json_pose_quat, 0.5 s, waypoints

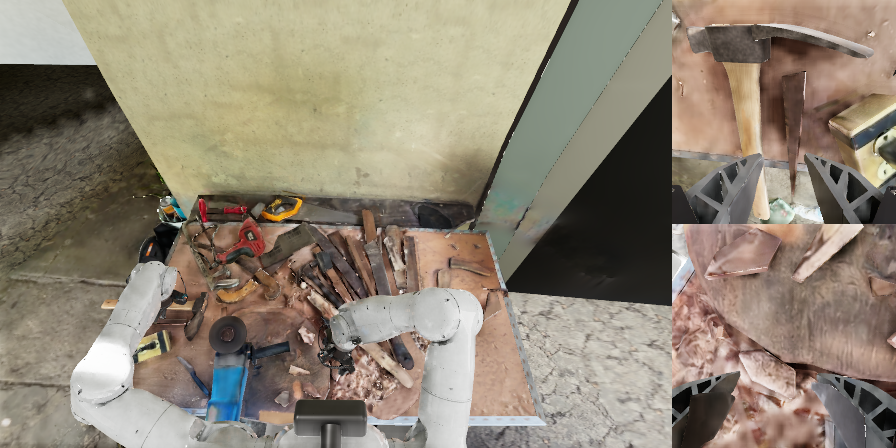R 299 -8 54, -10 19 -98, 85 53 1, 63. L 443 571 117, 10 29 -95, -99 1 -10, 32. Camera -56 -7 1174, 64 0 -77, 2 -100 1
{"right": {"position": [0.299, -0.008, 0.054], "rotation": [0.091, -0.479, -0.871, -0.057], "gripper": 0.063}, "left": {"position": [0.443, 0.571, 0.117], "rotation": [0.140, -0.700, 0.697, 0.069], "gripper": 0.032}}

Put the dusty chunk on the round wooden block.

{"right": {"position": [0.295, -0.012, 0.009], "rotation": [0.095, -0.468, -0.877, -0.050], "gripper": 0.064}, "left": {"gripper": 0.033}}
